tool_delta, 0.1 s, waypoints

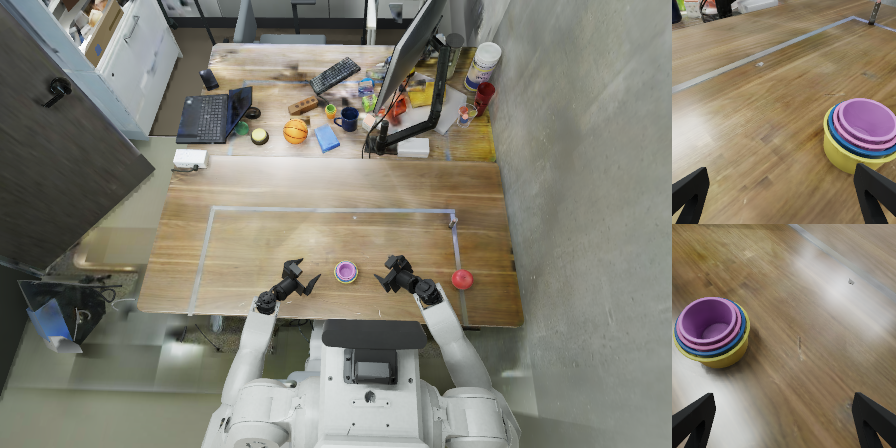R 156 1280 372, -59 58 56, 67 -4 74, 82. L -118 1304 377, 65 35 67, 72 -2 -69, 89. Camera 1414, -1 92 39, 100 1 0

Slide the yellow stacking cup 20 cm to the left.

R545465543542489472501 L489518524461498517500
